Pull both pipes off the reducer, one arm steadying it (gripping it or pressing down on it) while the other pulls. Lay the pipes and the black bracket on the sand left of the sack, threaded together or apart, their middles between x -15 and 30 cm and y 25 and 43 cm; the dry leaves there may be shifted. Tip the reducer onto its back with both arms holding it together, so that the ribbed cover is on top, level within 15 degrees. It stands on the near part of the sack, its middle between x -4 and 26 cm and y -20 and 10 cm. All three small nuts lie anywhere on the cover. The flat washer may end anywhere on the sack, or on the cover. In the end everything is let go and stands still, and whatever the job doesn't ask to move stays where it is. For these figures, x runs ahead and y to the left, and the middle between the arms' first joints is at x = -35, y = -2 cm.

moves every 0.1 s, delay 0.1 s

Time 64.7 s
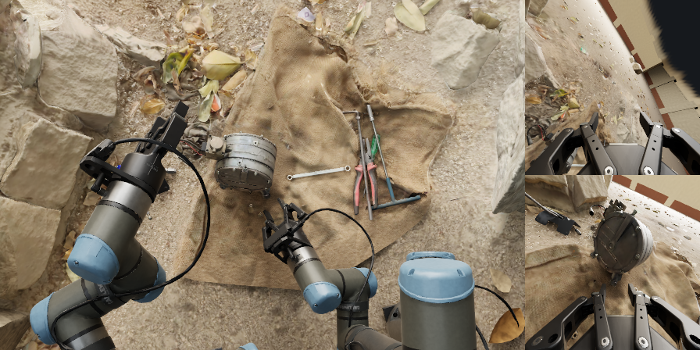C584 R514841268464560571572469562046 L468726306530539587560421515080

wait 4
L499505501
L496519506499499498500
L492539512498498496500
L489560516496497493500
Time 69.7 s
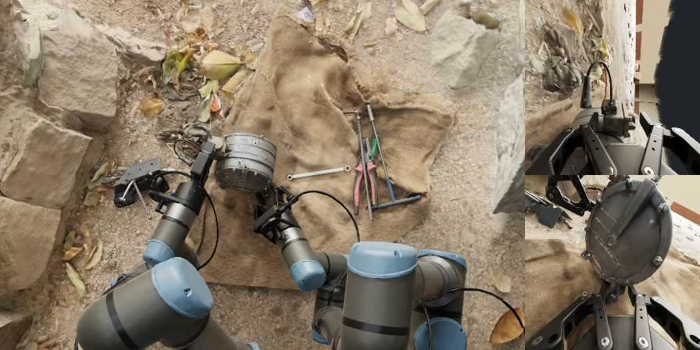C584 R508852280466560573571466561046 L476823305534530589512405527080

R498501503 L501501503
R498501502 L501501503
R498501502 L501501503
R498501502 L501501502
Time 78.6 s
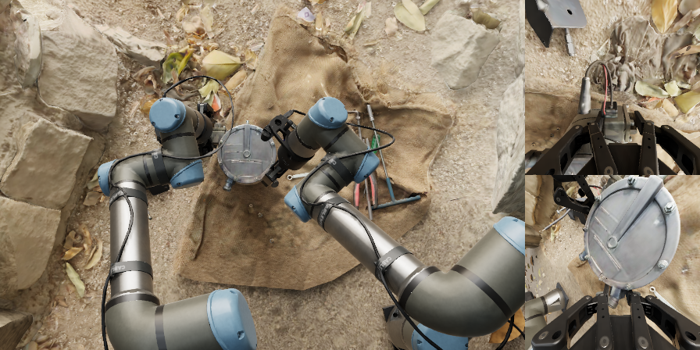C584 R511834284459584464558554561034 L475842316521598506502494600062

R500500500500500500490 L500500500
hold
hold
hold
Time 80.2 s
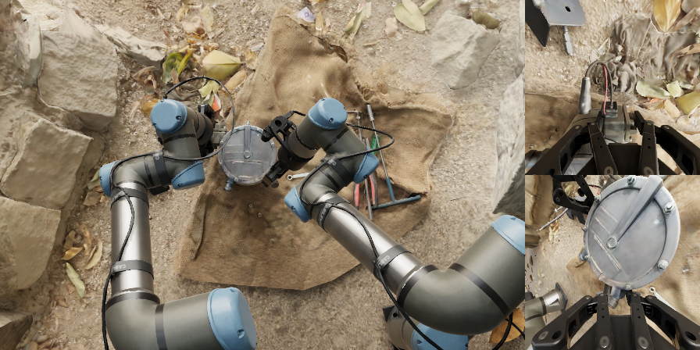C584 R511836284459584464558554561034 L475844316520598506502493600062

hold
L500499499
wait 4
R500499501500500500516 L500499499500500500518
R501498501500500500516 L499498500500500500518
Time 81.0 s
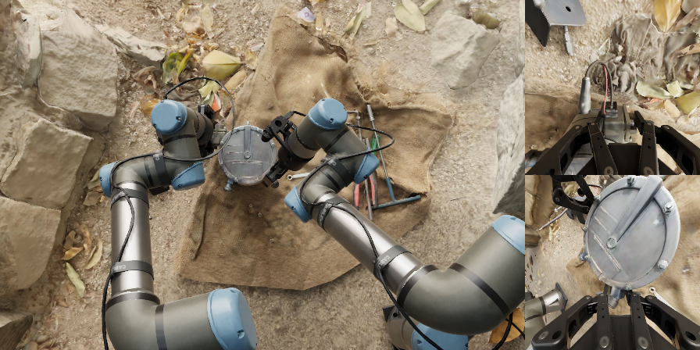C584 R511836284459584464558554561034 L475844316520598506502493600062

R501496502500500500516 L499496500500500500518
R502495502500500500512 L499495500500500500512
R506489505 L497486500
R509483507 L495479500
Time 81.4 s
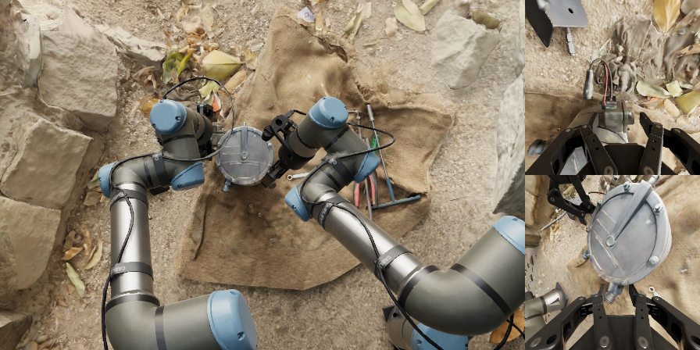C584 R512834284459584464558554561050 L475843315521598506502493600080

R514473512 L493468500
R516469513 L492464499
R515466506500500500470 L490462498
R511467497500500500470 L488465498
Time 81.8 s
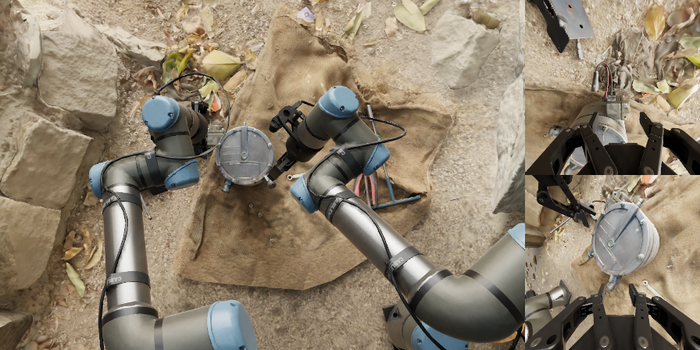C584 R516825288459584464558554561050 L472832315521598506502493600080

R506479494500500500470 L491479499
R503491498500500500485 L496491500
hold
hold
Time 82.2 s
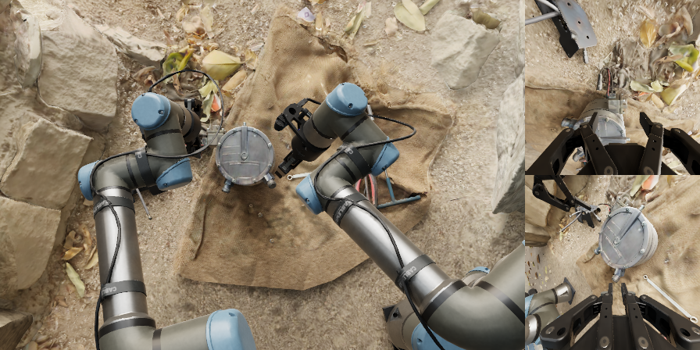C584 R518818287459584464557554561019 L470824314521598506502493600080

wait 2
L492495496
L484489492
L469478484
L461472480
L455467476
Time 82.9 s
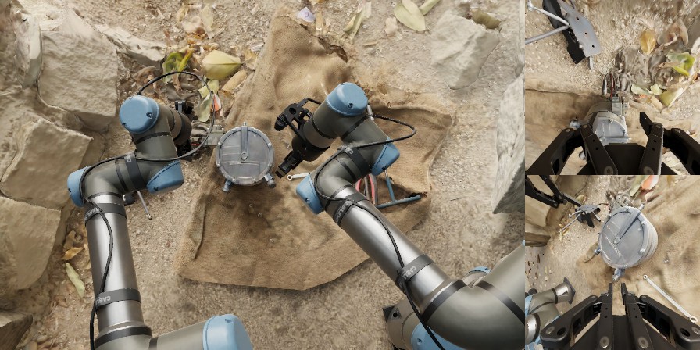C584 R519818287459584464557554561019 L463819310521598506502493600080

L456468477
L456468477
L456467478
L455466477
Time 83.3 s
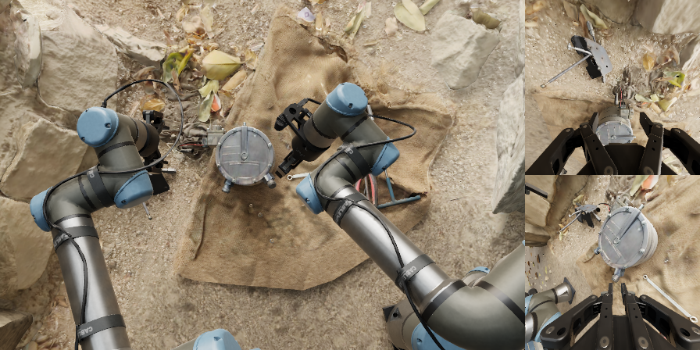C584 R519818287459584464558554561019 L447808302521598506502493600080

L455466477
L455467477
L456467478
L472479486
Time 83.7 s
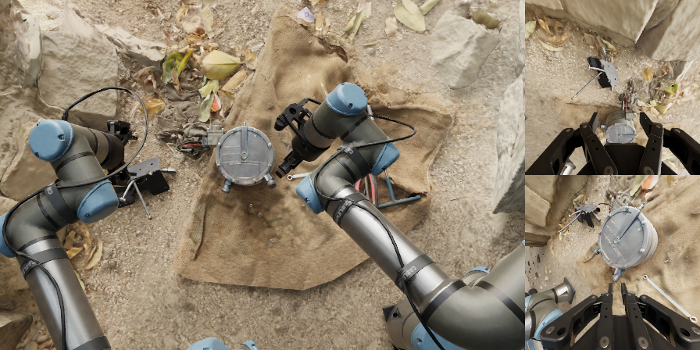C584 R519818287459584464558554561019 L430796293521598506502493600080

L488490494
hold
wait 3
R499501499500501498500
R497502494500502495500
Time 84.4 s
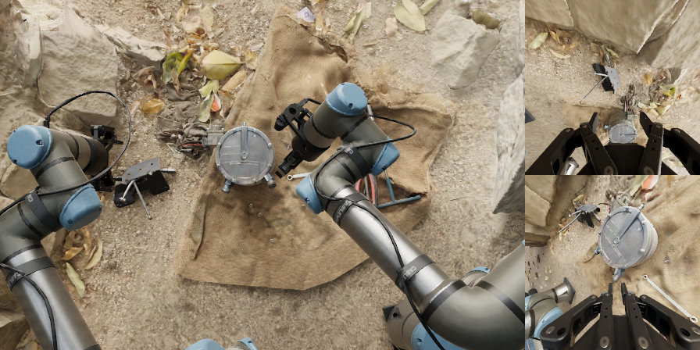C584 R519818287459584464558554561019 L425792291521598506502493600080

R493503487500504491500
R490503480501506488500
R489503476503508485500
R489503473504510483500
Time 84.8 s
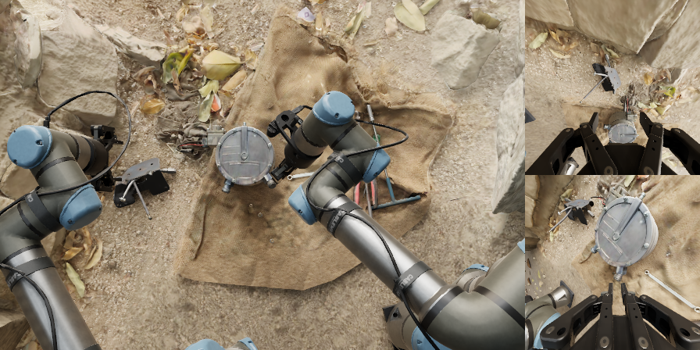C584 R516820282467589467568546557019 L425792291521598506502493600080

R488502472506511483500
R488501471508513483500
R488499472510514484500
R488497474512515486500
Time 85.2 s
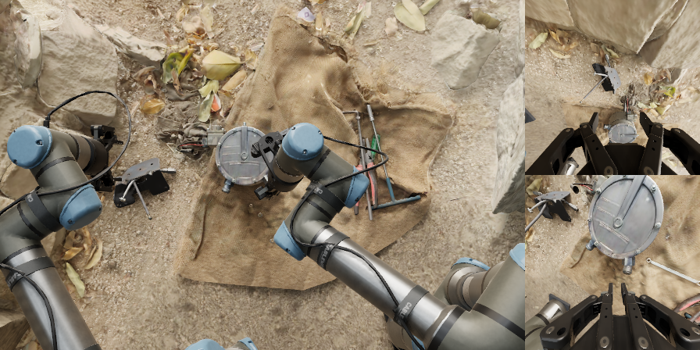C584 R512821272484596478584525549019 L425792291520598506502493600080

R489495476512514488500
R490494479513514491500
R491493482512512494500
R493493485511511496500
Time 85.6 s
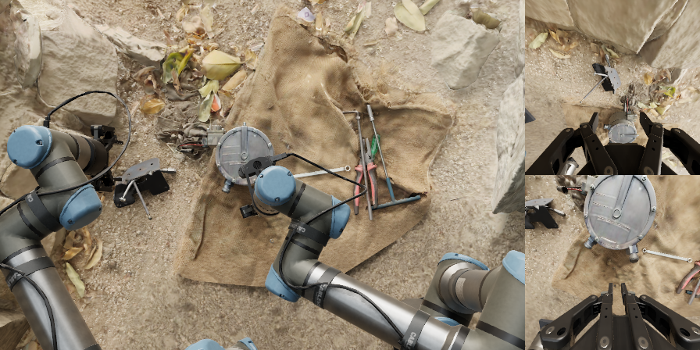C584 R509820264496600495594506535019 L425792291520598506502493600080

R494494489508508498500
R496496493505505499500
R498498497
R498498499
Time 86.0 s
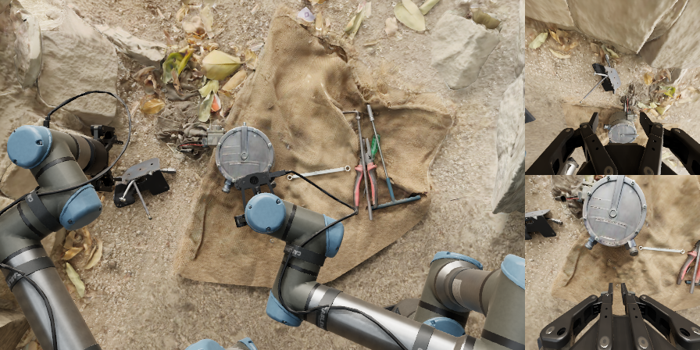C584 R507818261499600505597500526019 L425792291520598506502493600080

hold
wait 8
R496510503
R487538510
R480572518
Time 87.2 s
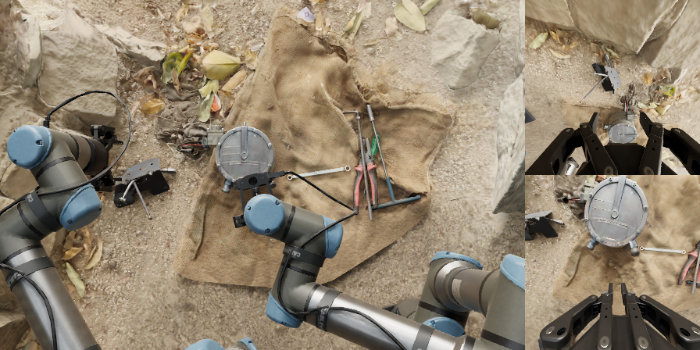C584 R505820261498600505597500526019 L425792291520598506502493600080

R481596521
R488594518
R495569512
R500534505
